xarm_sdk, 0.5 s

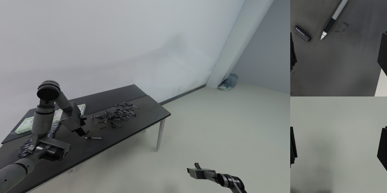R 531 -389 -291, 34 3 -94, 0 -100 -3, 72. L 634 397 138, 0 0 -100, -85 -53 0, 72. Base. Camera 331 1 588, 82 0 -57, 0 -100 -1
right.set_servo_cartesian([530.5, -388.7, -291.1, -178.2, -19.8, -0.9])
right.set_gripper_position(847)
left.set_servo_cartesian([633.9, 396.8, 137.9, -180.0, 0.2, -57.8])
left.set_gripper_position(849)
base.move(0.0, 0.0, 0.0)

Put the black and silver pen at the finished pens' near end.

right.set_servo_cartesian([530.4, -388.8, -291.2, -178.2, -19.8, -0.9])
left.set_servo_cartesian([633.8, 396.9, 137.9, -180.0, 0.2, -57.9])
left.set_gripper_position(850)
base.move(24.8, 0.2, -2.7)
